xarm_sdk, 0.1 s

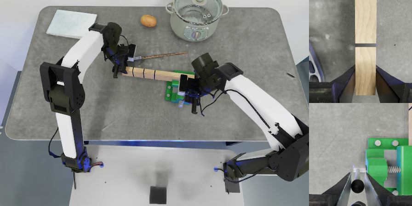R 263 -97 119, 4 36 -93, 99 -12 -1, 17. L 417 160 56, -3 -26 -96, -99 11 0, 22. Camera -9 18 783, 35 1 -94, 3 -100 1
right.set_servo_cartesian([262.5, -97.2, 118.7, -179.4, -21.4, 82.7])
right.set_gripper_position(162)
left.set_servo_cartesian([417.1, 159.9, 56.4, 179.9, -15.4, -96.2])
left.set_gripper_position(212)

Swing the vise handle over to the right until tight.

right.set_servo_cartesian([257.6, -129.9, 112.1, -180.0, -20.0, 83.8])
right.set_gripper_position(0)
left.set_servo_cartesian([417.4, 160.1, 56.4, 179.9, -15.4, -96.2])
left.set_gripper_position(0)
